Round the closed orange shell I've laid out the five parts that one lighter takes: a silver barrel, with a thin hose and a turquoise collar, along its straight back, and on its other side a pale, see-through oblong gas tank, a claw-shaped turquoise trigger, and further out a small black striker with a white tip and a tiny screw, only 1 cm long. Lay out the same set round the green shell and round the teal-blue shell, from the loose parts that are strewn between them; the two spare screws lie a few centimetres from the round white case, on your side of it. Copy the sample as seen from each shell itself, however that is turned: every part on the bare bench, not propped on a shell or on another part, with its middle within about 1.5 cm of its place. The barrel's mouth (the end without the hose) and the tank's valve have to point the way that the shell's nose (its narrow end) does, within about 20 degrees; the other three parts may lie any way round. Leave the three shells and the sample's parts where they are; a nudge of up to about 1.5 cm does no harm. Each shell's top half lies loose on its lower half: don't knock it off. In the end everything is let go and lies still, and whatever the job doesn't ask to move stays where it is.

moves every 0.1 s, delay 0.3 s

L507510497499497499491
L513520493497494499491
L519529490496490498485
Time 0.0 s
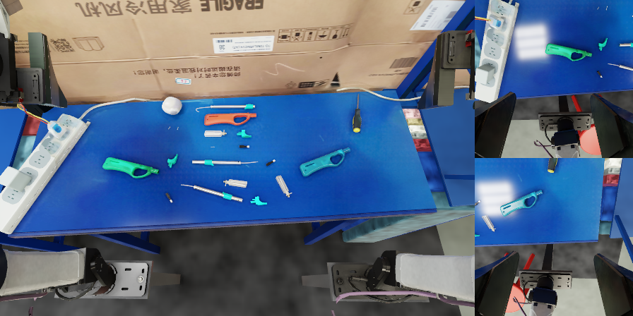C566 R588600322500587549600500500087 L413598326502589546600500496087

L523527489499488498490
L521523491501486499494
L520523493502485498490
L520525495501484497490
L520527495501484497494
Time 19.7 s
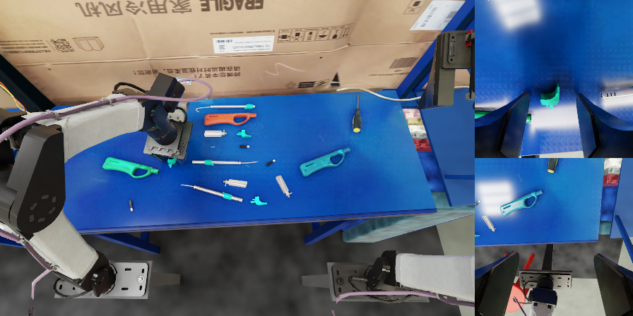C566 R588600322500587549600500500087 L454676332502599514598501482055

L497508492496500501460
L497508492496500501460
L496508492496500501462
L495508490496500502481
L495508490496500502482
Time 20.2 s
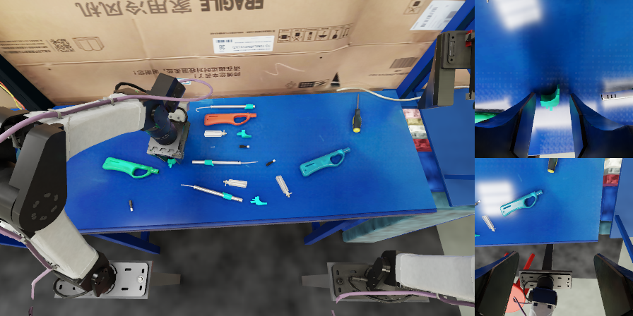C566 R588600322500587549600500500087 L455676332502599514598500482020

L495508490496500502482
L498492497502500499490
L500475503507500497490
L501467506510500496490
L502459508513499495490
L499456504514498494490
L495456500514497494490
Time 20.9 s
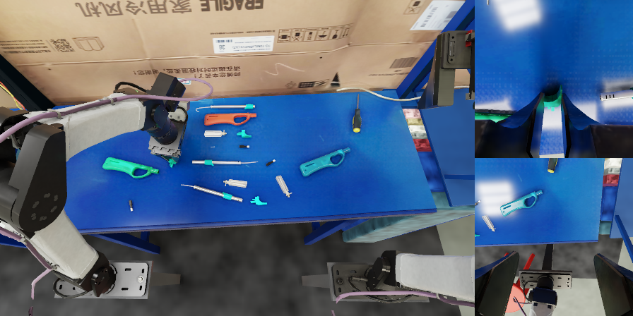C566 R588600322500587549600500500087 L455673333503599517598500481020

L482467487512494495490
L472477477511491496490
L467486473508490497490
L465492474507488497490
L466495477507488497490
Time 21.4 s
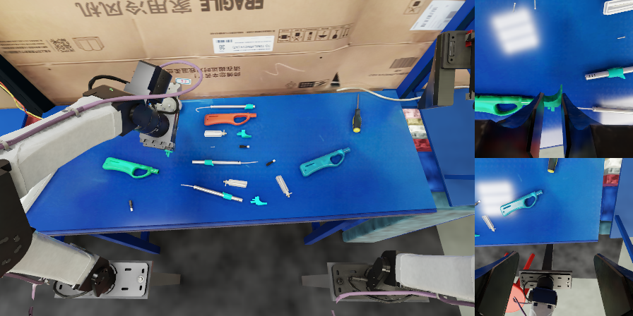C566 R588600322500587549600500500087 L453659331509594532598496483020

L468499476506488497490
L478498484505491498490
L484502487502493499490
L487506489500494499490
L485509486498493499490
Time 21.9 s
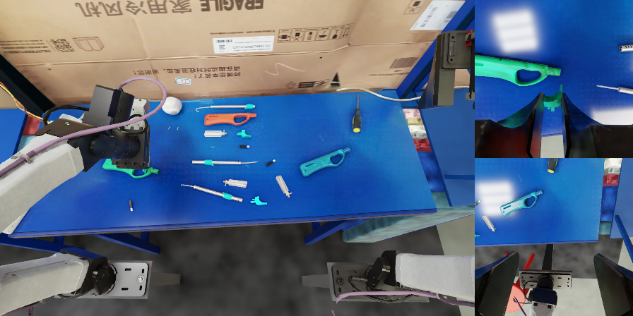C566 R588600322500587549600500500087 L440659321506592538600496494020

L486507487499494499490
L489504490500495499490
L492502491501496499490
L495504492500497499490
L496505493499497499490
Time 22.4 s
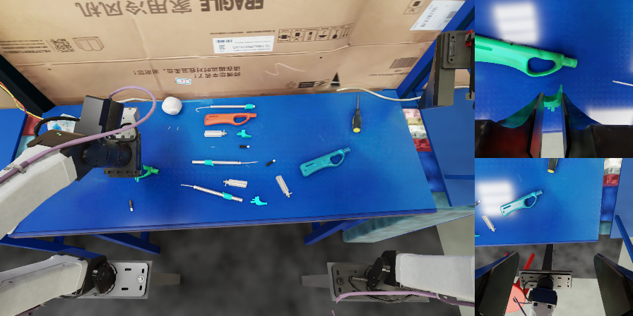C566 R588600322500587549600500500087 L435662317504594535600496499020

L496506494498497499490
L496508494497497500490
L497509493496497500490
L497507494497498500490
L497504495
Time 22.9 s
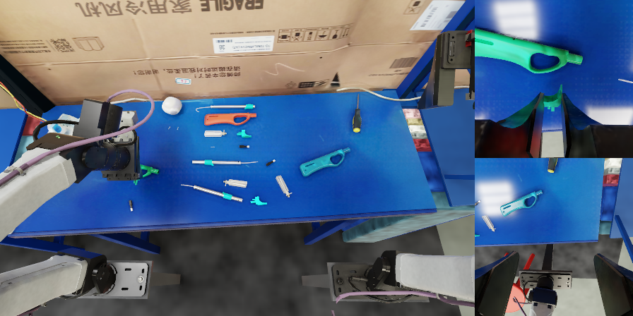C566 R588600322500587549600500500087 L434664316503594533600497500020

L497502496
L497502496
L497502496
L497502496
L497502496
L497502496
L497502496
L498501496
L499500498
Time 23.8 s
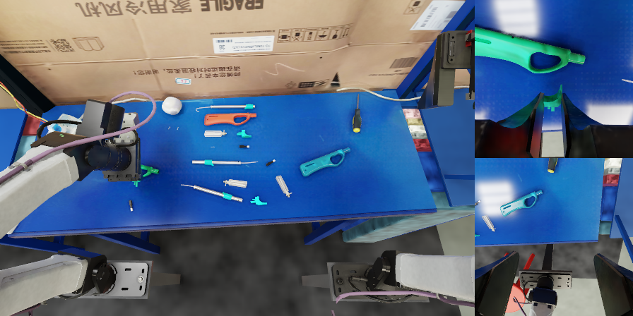C566 R588600322500587549600500500087 L434665315502595531600497501020

hold
L501498500
L501498500
L501498500
L501498500
L501498500
L501498500
L501498500
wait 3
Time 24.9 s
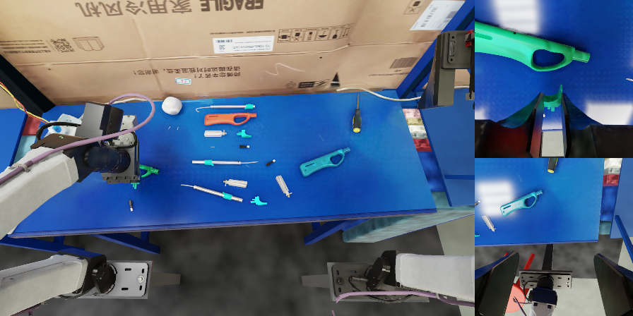C566 R588600322500587549600500500087 L433666315502595530600497502020

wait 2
L498509495495499501490
L495518491491499502490
L495525487487499502490
L494529485485499503490
L495524487487499502490
L496520489489499502490
